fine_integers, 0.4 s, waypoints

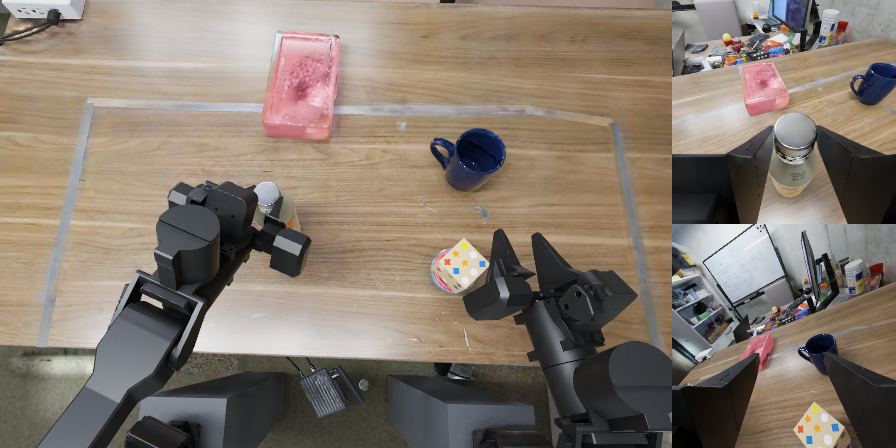R 280 -214 254, 96 18 -21, 7 -89 -44, 59. L 350 107 191, 80 -32 -50, -38 -93 -1, 35. Camera 150 2 753, 28 1 -96, 2 -100 0
28017,-21409,25375,-21474,3088,-16650,5928,35006,10682,19079,25227,-5013,14536,3535

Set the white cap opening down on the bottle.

28010,-21406,25356,-21476,3086,-16647,5964,35007,10673,19008,25187,-4953,14501,5566
